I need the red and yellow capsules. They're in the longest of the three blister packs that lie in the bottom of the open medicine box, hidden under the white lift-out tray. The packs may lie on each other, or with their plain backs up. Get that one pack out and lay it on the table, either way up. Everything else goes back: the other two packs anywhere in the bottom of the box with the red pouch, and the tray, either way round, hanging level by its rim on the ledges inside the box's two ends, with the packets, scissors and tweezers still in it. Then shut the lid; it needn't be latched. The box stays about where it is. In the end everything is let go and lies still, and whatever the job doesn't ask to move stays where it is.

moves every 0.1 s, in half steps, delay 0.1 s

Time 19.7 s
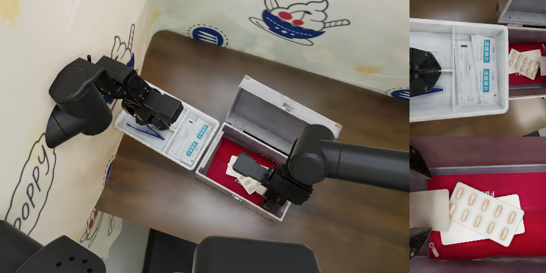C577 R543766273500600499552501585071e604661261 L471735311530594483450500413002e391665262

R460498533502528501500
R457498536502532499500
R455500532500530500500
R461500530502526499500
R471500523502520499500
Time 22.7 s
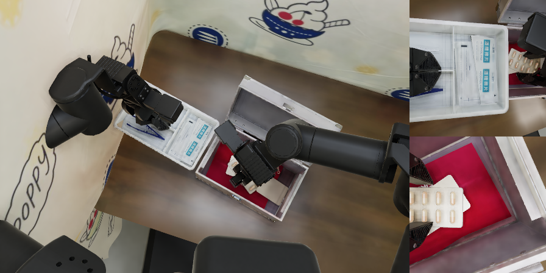C577 R526769285500600500580500561055e592666266 L471735311530594483450500413002e391665262

R469494516500472500490
R481482508500470500490
R498472501502470499490
R511472495502476499490
R514476492502480499490
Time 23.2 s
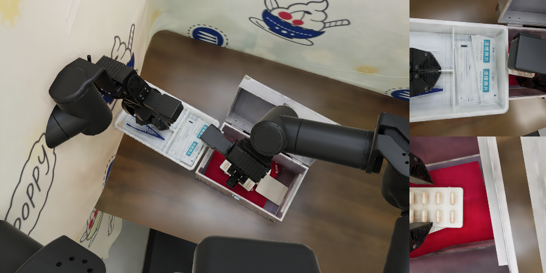C577 R522766286500600500563500578056e587663270 L471735311530594483450500413002e391665262

R538488480500486500490e540502482
R552494470501490502490e557508473
R548500471501494502490
R536498475498494501490
R531498478500494500490
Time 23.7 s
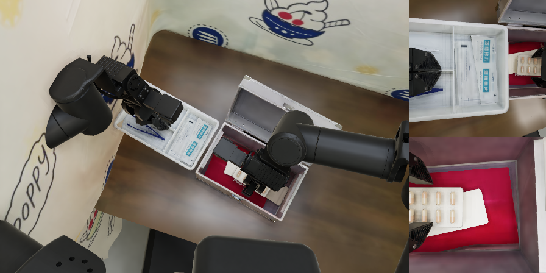C577 R532764281500600500554500584056e595663266 L471735311530594483450500413002e391665262

R530500483
R525500484500496500490
R521500485
R516500489
R512500492500498500490
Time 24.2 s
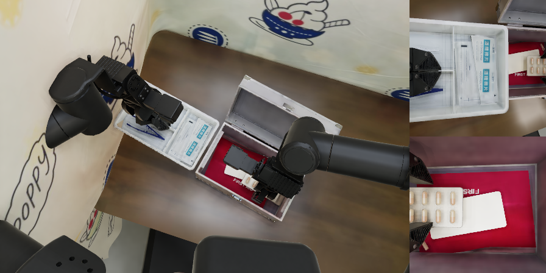C577 R538763277500600501551499586056e601662263 L471735311530594483450500413002e391665262

R510504493
R510506493
R510508491498498501490
R510508493
R507504496
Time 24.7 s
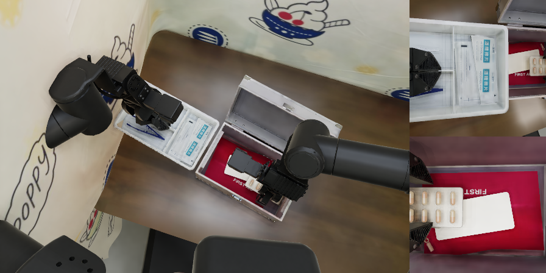C577 R540765276500600500550500587056e603663261 L471735311530594483450500413002e391665262

R503502497
hold
hold
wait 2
R500500500500500500516
R500500500500500500516
